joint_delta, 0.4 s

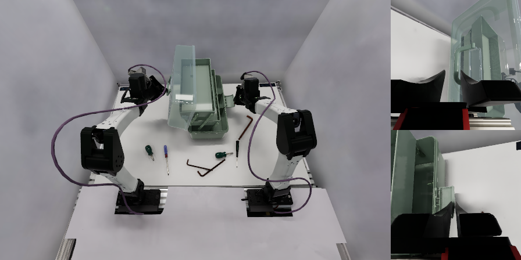R joints 11 111 75 0 0 15, 515 -193 122, 81 16 -57, 4 -98 -21, 8. L joints -6 96 70 1 10 -37, 491 204 221, 87 -26 -42, 5 -80 60, 40. Camera -119 23 854, 51 2 -86, 0 -100 -2

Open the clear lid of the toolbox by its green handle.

R500500500500500500492 L539439575382516557521
